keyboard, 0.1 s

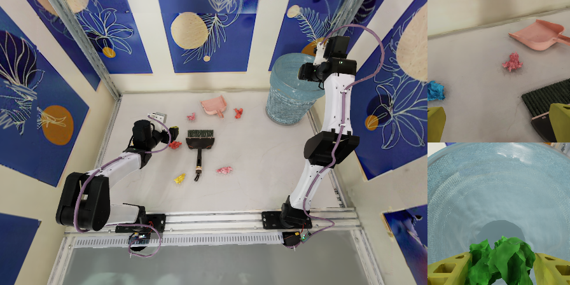R 400 532 649, 10 67 73, 99 1 -14, 44. L -225 701 505, 28 44 86, 95 -1 -31, 83. Camera 846, -1 86 51, 100 1 0

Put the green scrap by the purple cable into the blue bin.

R> f10 w9 x44 L> x1
